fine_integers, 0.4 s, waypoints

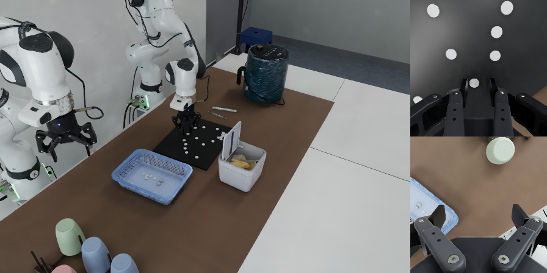R 430 -444 321, 0 0 -100, -66 -75 0, 88. L 415 153 31, -2 1 -100, -66 -76 0, 33. Camera 1109 -836 943, -40 68 -62, 85 52 1
43006,-44402,32084,29395,-11013,-52,8760,41476,15298,3068,-29396,10981,272,3349

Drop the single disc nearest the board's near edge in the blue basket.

42990,-44404,32080,29391,-11010,-53,8760,41487,16050,2340,-29378,11060,-8,3376
